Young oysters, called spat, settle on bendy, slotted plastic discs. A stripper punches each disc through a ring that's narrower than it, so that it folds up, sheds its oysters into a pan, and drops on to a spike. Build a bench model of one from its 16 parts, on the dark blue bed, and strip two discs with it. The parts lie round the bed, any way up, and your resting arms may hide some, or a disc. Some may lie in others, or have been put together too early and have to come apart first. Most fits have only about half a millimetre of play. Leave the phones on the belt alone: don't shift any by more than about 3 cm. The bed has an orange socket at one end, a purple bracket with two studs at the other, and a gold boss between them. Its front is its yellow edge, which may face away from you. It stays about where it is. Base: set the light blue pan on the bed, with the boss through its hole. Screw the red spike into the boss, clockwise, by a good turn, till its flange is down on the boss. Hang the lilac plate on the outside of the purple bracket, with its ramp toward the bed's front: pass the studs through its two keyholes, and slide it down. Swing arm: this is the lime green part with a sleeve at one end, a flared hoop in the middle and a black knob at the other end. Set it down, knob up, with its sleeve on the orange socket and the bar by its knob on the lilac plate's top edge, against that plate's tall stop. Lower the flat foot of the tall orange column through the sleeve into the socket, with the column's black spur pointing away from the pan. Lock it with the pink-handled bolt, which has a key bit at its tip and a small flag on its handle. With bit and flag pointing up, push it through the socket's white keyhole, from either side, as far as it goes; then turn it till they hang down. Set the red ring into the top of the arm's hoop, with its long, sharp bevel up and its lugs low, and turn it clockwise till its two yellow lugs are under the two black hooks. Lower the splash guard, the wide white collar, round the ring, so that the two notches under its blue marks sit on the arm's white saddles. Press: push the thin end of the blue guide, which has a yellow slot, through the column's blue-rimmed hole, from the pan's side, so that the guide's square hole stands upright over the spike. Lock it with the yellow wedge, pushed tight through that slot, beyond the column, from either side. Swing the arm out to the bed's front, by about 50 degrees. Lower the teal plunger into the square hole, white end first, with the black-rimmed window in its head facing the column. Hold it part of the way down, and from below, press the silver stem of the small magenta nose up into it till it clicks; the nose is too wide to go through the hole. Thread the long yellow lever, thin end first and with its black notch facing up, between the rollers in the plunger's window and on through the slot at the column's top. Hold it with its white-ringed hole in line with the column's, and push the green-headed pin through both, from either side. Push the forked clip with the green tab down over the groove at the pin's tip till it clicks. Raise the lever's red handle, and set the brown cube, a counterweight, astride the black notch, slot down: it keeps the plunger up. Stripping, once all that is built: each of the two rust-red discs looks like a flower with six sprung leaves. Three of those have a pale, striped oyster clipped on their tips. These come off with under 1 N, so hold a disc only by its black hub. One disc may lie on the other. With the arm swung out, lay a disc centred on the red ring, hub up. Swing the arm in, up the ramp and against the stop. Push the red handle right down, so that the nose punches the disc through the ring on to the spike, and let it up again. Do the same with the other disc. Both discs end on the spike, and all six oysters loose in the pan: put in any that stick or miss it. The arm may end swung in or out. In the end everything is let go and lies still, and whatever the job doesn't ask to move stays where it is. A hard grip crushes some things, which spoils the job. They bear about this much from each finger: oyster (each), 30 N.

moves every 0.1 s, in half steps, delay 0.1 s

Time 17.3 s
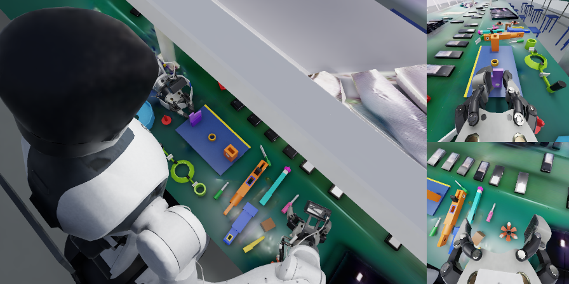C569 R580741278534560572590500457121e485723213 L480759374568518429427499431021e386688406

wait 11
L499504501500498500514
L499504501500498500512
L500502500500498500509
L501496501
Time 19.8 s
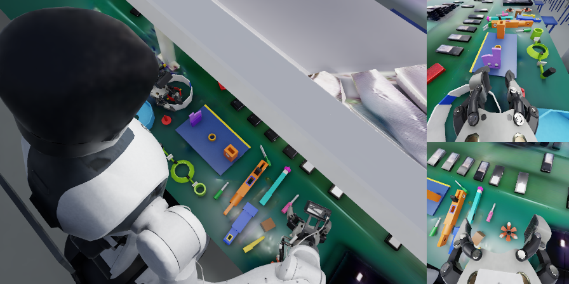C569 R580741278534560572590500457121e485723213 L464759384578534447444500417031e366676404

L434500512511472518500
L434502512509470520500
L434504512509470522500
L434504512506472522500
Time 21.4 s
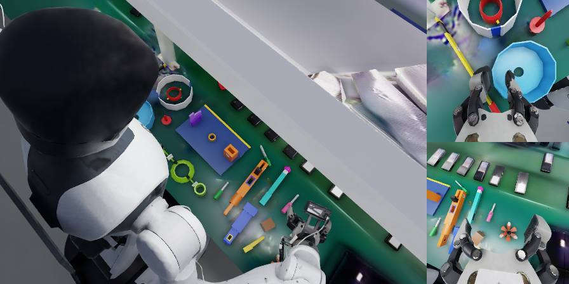C569 R580741278534560572590500457121e485723213 L416763398556582511518500402031e337645382

L477504504497490509500
L477504504499492507500
L483502503499494504500
L486504503499494504500
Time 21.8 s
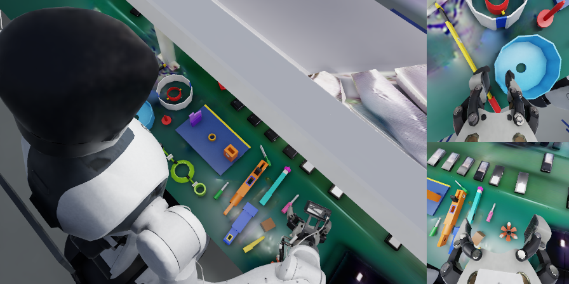C569 R580741278534560572590500457121e485723213 L412763399552584513524500403031e336643381

L487504502499494504500
L489502500499494504500
L487502502497494506500
L487502502499496504500
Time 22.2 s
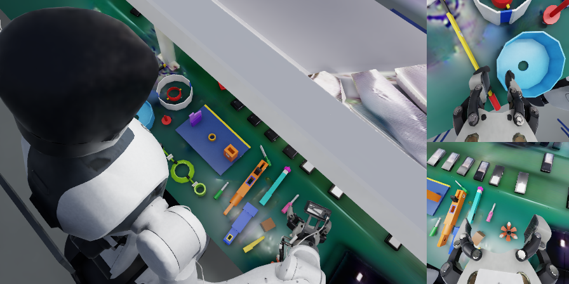C569 R580741278534560572590500457121e485723213 L410764399548586514528500404031e336643380

L494500503
hold
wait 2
L504514498
L510526498499498501500
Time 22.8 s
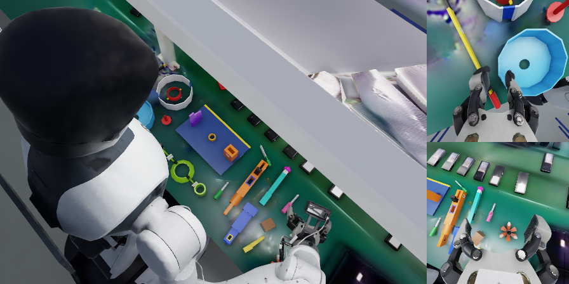C569 R580741278534560572590500457121e485723213 L409765400548586515529501404031e336643381

L508520497
L508516500
L509518503
L507514501
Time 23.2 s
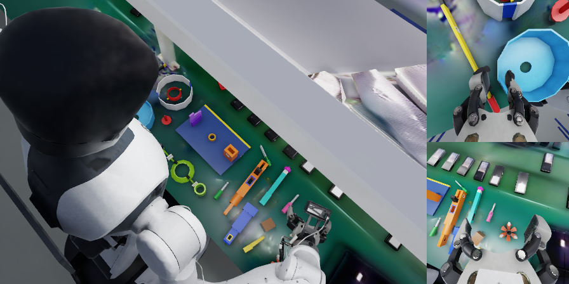C569 R580741278534560572590500457121e485723213 L411769400547587514529500404031e338647384

L504512501
L506512503
L507512501
L504506501
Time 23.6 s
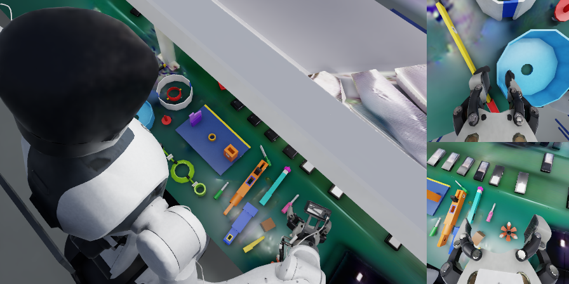C569 R580741278534560572590500457121e485723213 L412771400547587514529500404031e339649386

L504506501
L506508503
L507510501
L507510501
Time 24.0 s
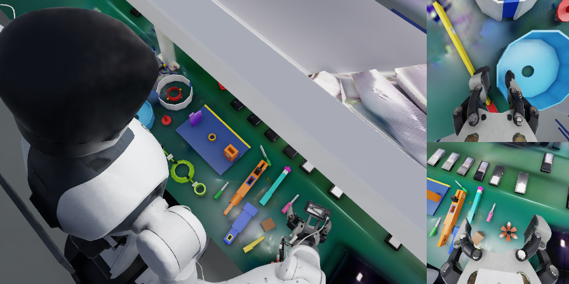C569 R580741278534560572590500457121e485723213 L413772400547587514529500404031e339650387

L504506501
hold
hold
hold
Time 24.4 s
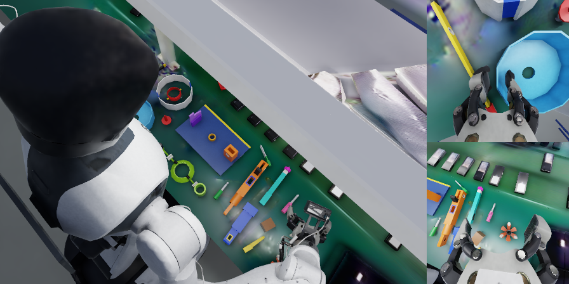C569 R580741278534560572590500457121e485723213 L413773400547587514529500404031e340651387

hold
L500500500499500499469
L500500500499500499469
L500500500500500500482
hold
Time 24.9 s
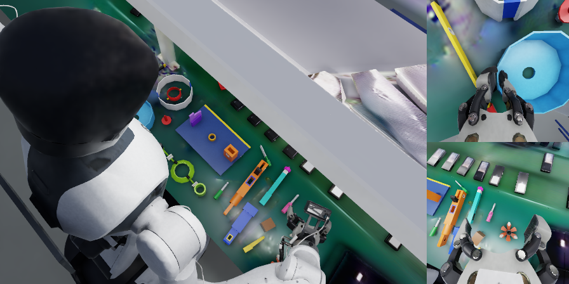C569 R580741278534560572590500457121e485723213 L413773401548587514530499404003e340651387

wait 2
L500482500
L500466500
L501446501
L503434500
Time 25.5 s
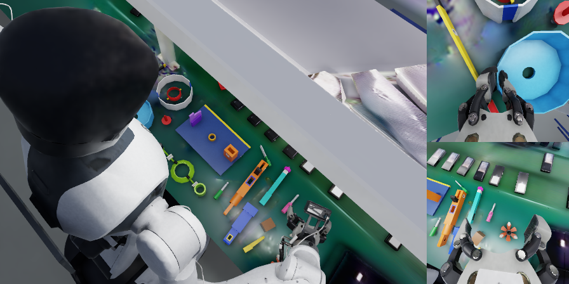C569 R580741278534560572590500457121e485723213 L413767400547587514529499404003e338648384

L504456501
L506484503
hold
hold
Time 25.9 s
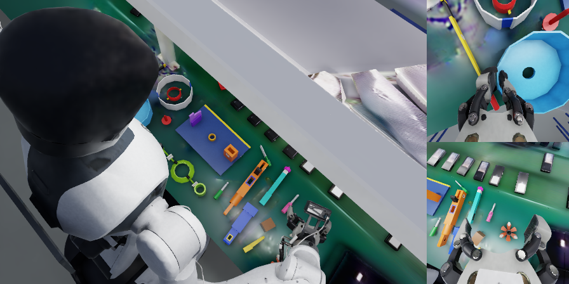C569 R580741278534560572590500457121e485723213 L413762401547587514530500404003e336644381

L516498474496514499498
L531496447493526499498
L534496447494524500498
L536496446494524500498
L541494442493528499498
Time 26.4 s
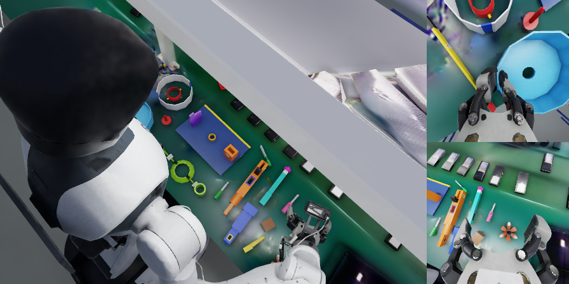C569 R580741278534560572590500457121e485723213 L419761391548587503513496401003e337646383

L537494449493522499498
L541490456494520497498
L551486452494524495498
L554484452496526493498
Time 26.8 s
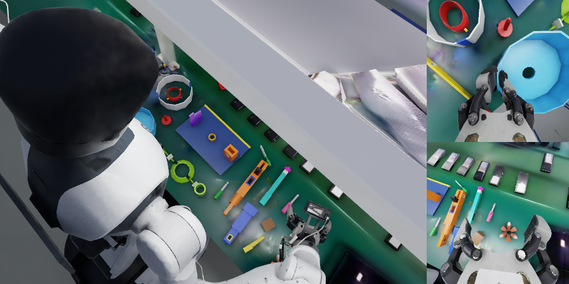C569 R580741278534560572590500457121e485723213 L428760380549587490496491401003e340650387

L555484453496526493498
L557484454497526494498
L557484457497524494498
L557484457497530497498
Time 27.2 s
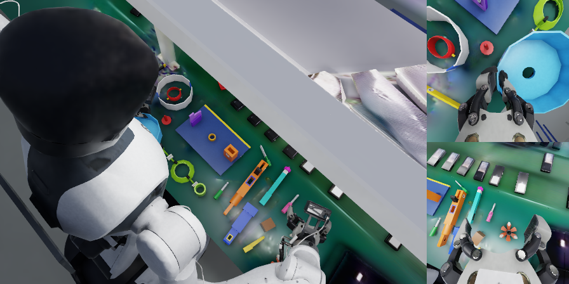C569 R580741278534560572590500457121e485723213 L438757371549585479478489403003e344657392

L558486456500534500498
L543490475501522499498
L546490477501522499498
L554490474501528501498
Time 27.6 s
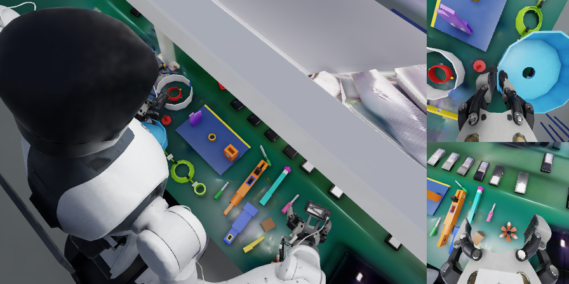C569 R580741278534560572590500457121e485723213 L447755364543585470460488409003e352665398

L553488476501524499498
L555492485504520498498e550550520
L565494487504524501498e563560521
L573492481501524499498
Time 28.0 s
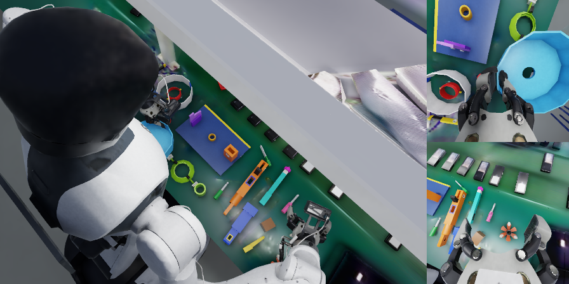C569 R580741278534560572590500457121e485723213 L458754360536586464444490418003e363674403

L573494489503518497498
L575494496503514497498
L576494497503514497498
L551496498503508497498
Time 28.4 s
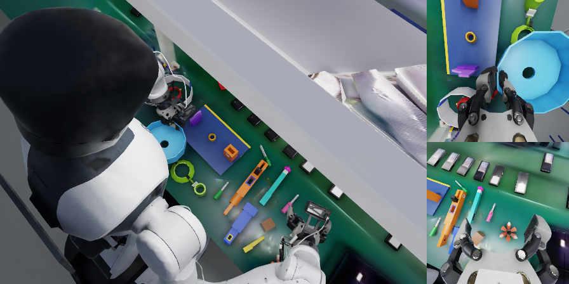C569 R580741278534560572590500457121e485723213 L473753358532586462434492425003e378682406

L552496500498504496498
L564498502498504496498
L576496500498506493498
L550496500
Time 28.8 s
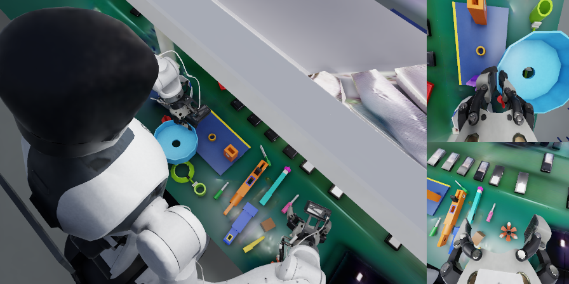C569 R580741278534560572590500457121e485723213 L485752357534585460431493428003e388686407

L547504508e538522492
L560510515501504499498e552526488
L571514515503504497498
L547508511
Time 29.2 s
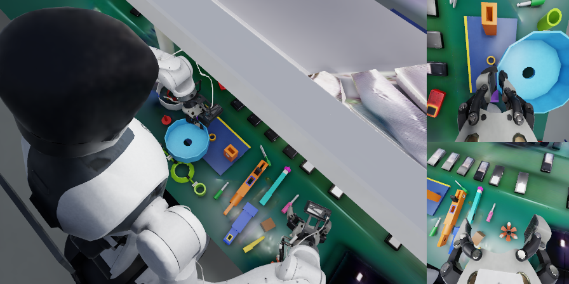C569 R580741278534560572590500457121e485723213 L496754360534585460429495430003e398689405

L543512516503502500498
L555522524
L560526526503502500498
L539518520
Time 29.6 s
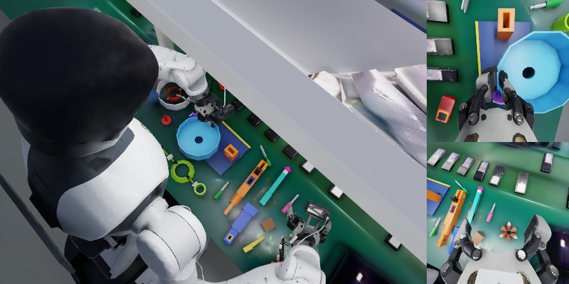C569 R580741278534560572590500457121e485723213 L506758364533586461428497431003e407691403

L529518519503500500498
L528520520
L525518518e519512488
L519514515503498500498e515512490
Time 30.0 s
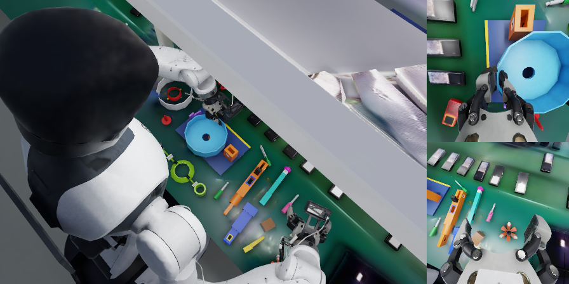C569 R580741278534560572590500457121e485723213 L511761368533586462427498431003e413692401

L515512511
L512510508
L510508507
L510508504
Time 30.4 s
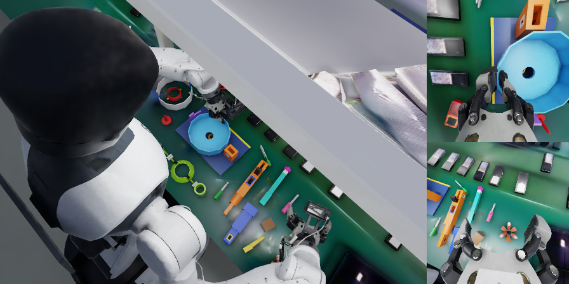C569 R580741278534560572590500457121e485723213 L513764369534587463428499431003e415694400

L509506505
L509506505
L509506505
L506504503
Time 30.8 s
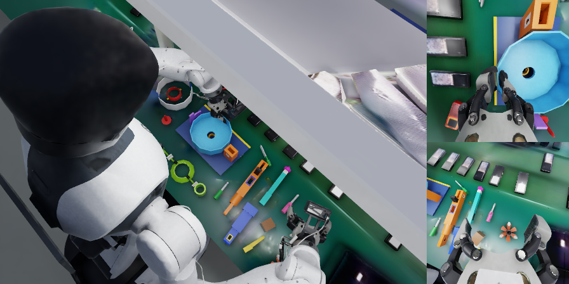C569 R580741278534560572590500457121e485723213 L515765371534587463428499430003e417694399

Le504490504
Le503490506
hold
hold
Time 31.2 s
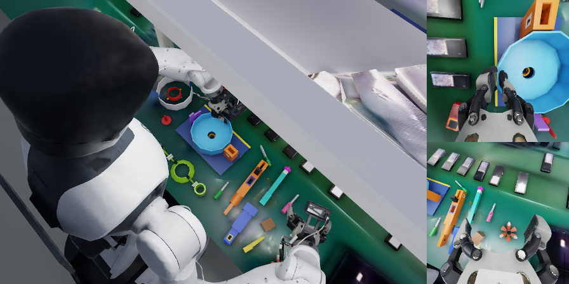C569 R580741278534560572590500457121e485723213 L515765370534587463428499431003e418693399

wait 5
L503504500
L504508498501502499498
L503510497
L498512496
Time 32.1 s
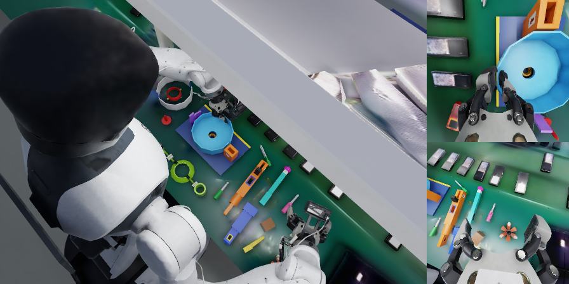C569 R580741278534560572590500457121e485723213 L516766371534587464428500431003e418693399

L498512496
L498512496
L498512496
L498512496
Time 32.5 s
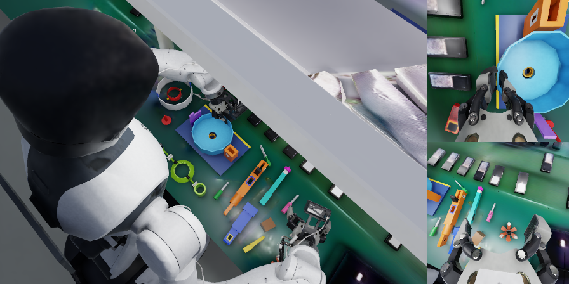C569 R580741278534560572590500457121e485723213 L516768371535586463428500431003e418693399

L497510497e504492501
L497506500e504492504
hold
hold
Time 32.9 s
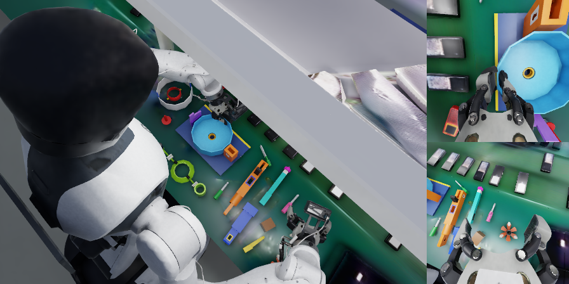C569 R580741278534560572590500457121e485723213 L516769370534587463428499431003e419693399

hold
L500504500
L500508500
L500512500
L500512500501498499498
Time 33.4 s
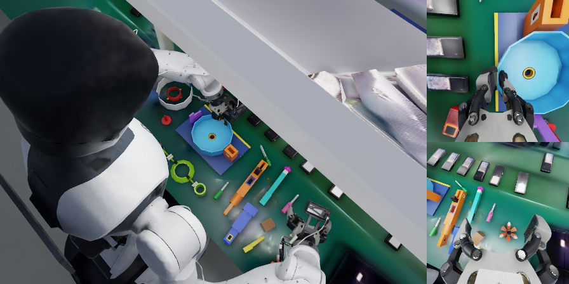C569 R580741278534560572590500457121e485723213 L516770370534586463428499431003e419693399

L500508500
hold
hold
hold
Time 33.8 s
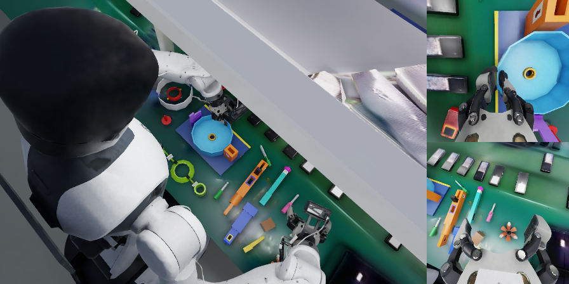C569 R580741278534560572590500457121e485723213 L516771370535586464428500431003e418694398

L500502500500500500514
L500502500500500500512
L500502500500500500509
hold
hold
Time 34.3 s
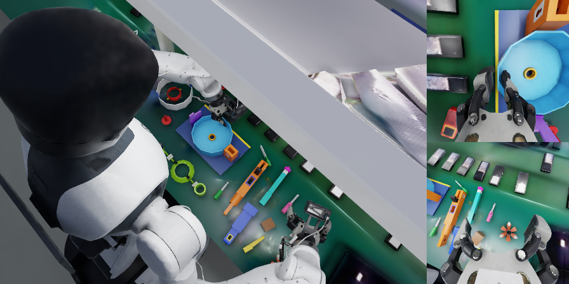C569 R580741278534560572590500457121e485723213 L516771371535586464428500431014e418694399

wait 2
L495484506
L488470513
L485460519
L485460516
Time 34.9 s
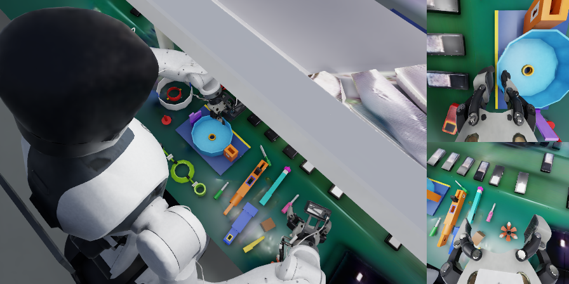C569 R580741278534560572590500457121e485723213 L514767372535586464428500430014e415691401

L469440512506492505521
L454418509513484512521
L439416503516482512513
L427426502513484512500
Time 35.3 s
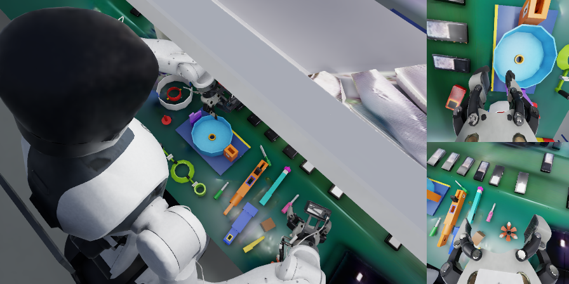C569 R580741278534560572590500457121e485723213 L505754375531591474436500423035e408686405

L422452501510486512500
L431466504510486510500
L436476501507488510500
L435484502507488510500
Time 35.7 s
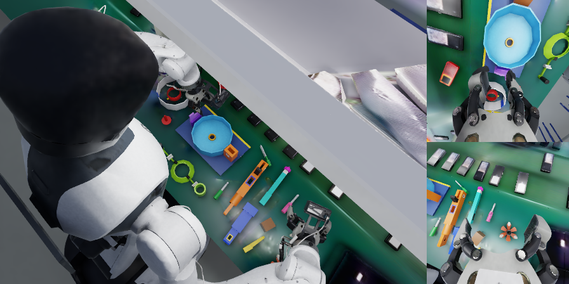C569 R580741278534560572590500457121e485723213 L490746375525595483445500417035e399681409

L431492504509488511500
L429496502507488512500
L431504501505488513500
L428512501505488513500
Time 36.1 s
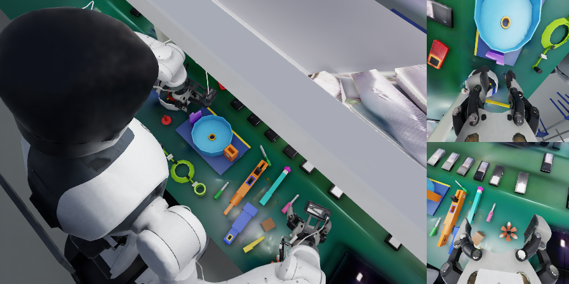C569 R580741278534560572590500457121e485723213 L476745376519598490453500412035e391678410

L429516502506488514500e468474505
L434526501506488514500e475474504
L438532505507488512500
L442532503505488513500
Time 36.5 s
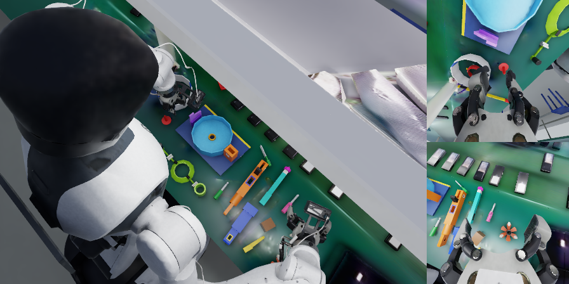C569 R580741278534560572590500457121e485723213 L463750377511599496462501408035e386675410

L460520498500492508500
L474522498502494507500
L477528501503494506500e504488504
L477528498502494507500e507484504
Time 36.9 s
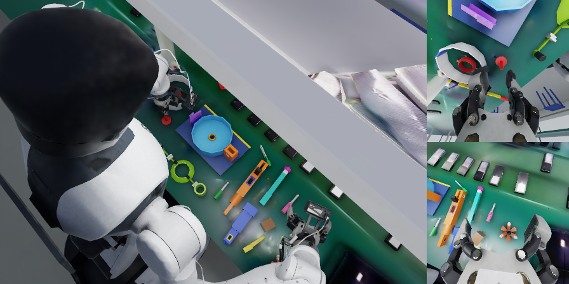C569 R580741278534560572590500457121e485723213 L457755377506600498467500406035e384675410

L482520505503496506500
L487516502502496504500
L489514500
L490512499500498503500
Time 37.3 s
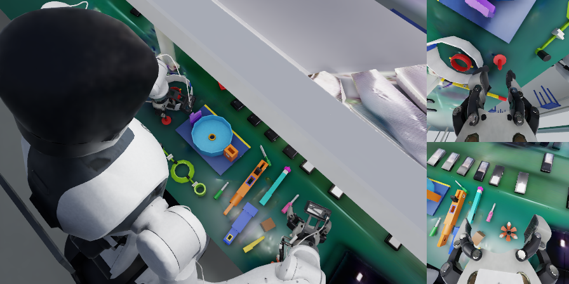C569 R580741278534560572590500457121e485723213 L454759377503600499470500405035e385673410

L492510500500498503500e510486504
L492510500502498504500e511484505
L493508504
L493508502500498503500
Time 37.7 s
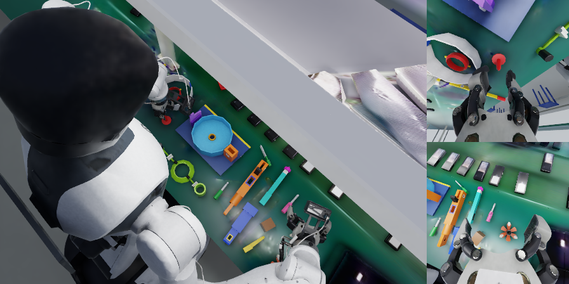C569 R580741278534560572590500457121e485723213 L453761377501600500471500404035e386672411

L496504502
L497502500
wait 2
L497514497
L497528497
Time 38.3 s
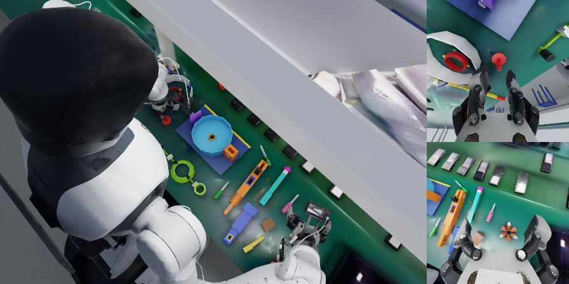C569 R580741278534560572590500457121e485723213 L452762377500600500472500404035e386673411

L497532497
L499526499
L499516499
L499512499
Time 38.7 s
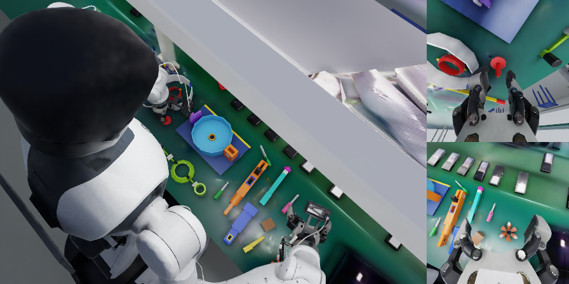C569 R580741278534560572590500457121e485723213 L452767377500600499472499404035e387675410

L500514500e509494503
L500514500e511492502
L500506503
L500504503
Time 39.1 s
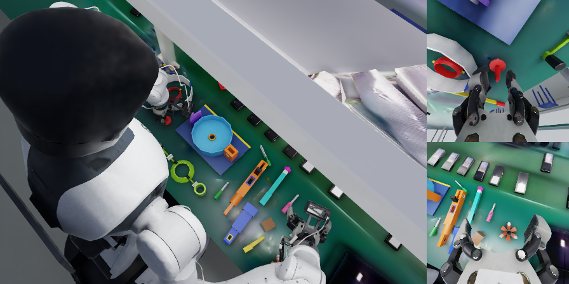C569 R580741278534560572590500457121e485723213 L452770377500600499472499404035e388674410

L501508501
L501510501
L500510500
L500506500
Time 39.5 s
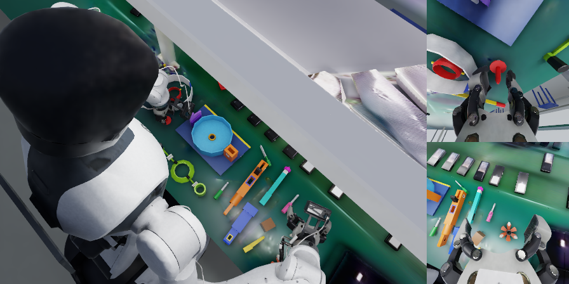C569 R580741278534560572590500457121e485723213 L452771377500600500472500404035e389675410

hold
hold
hold
L500500500500500500466
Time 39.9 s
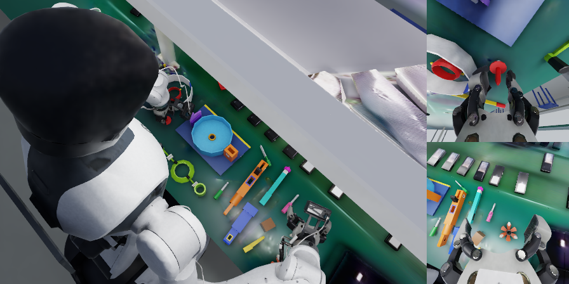C569 R580741278534560572590500457121e485723213 L452771377500600500472500404035e389675410

L500500500500500500466
L500500500500500500479
L500500500500500500490
L500500500500500500490
